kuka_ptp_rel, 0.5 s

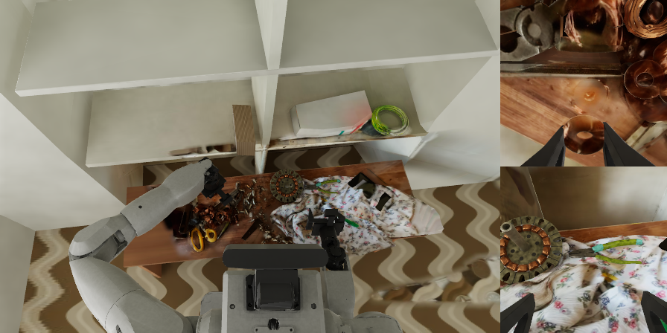R joints 31 -3 -2 125 -5 -27 1, 442 -234 115, 92 3 -40, 1 -100 -4, 89. L joints 49 46 -73 -94 -28 -2 78, 540 188 56, -2 -2 -100, -68 73 0, 29. Camera 37 50 1335, 44 -1 -90, 0 -100 1

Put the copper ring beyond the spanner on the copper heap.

L: PTP_REL {A1 -3.42, A2 8.22, A3 -0.16, A4 -11.59, A5 -0.14, A6 3.90, A7 -1.03}
L: GRIP(19.6)
